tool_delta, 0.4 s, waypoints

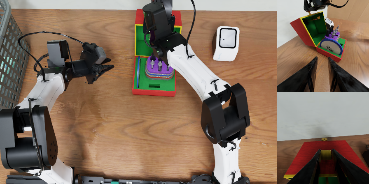R 67 682 551, 5 47 88, 100 1 -7, 28. L -111 742 385, 82 42 38, 42 0 -91, 26. Camera 893, -1 94 35, 100 1 0

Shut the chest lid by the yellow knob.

R498502501501499499486 L500500500501500501499
